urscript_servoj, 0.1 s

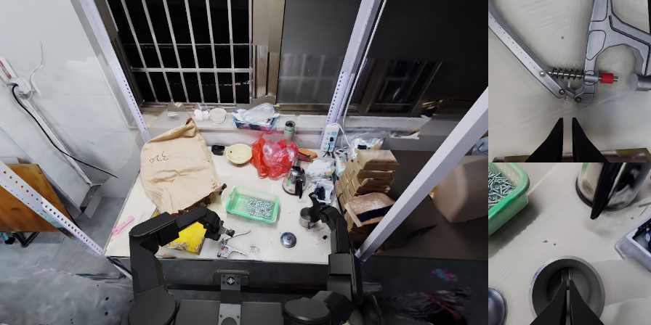R joints -34 33 10 -63 -38 38 56, 573 -337 109, 57 35 -75, 53 -85 1, 2. L joints 64 -28 -87 72 44 -56 -53, 443 126 38, -2 -11 -99, -96 27 -1, 8. Camera -109 -54 1225, 67 4 -74, 5 -100 -2
servoj([-0.5887, 0.5804, 0.1684, -1.1060, -0.6582, 0.6636, 0.9794]) # right
rq_move(249) # right
servoj([1.1116, -0.4817, -1.5215, 1.2482, 0.7663, -0.9832, -0.9247]) # left
rq_move(235) # left

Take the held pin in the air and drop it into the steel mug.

servoj([-0.5979, 0.5757, 0.1726, -1.0962, -0.6625, 0.6737, 0.9757]) # right
rq_move(255) # right
servoj([1.1089, -0.4789, -1.5255, 1.2471, 0.7709, -0.9774, -0.9345]) # left
rq_move(234) # left
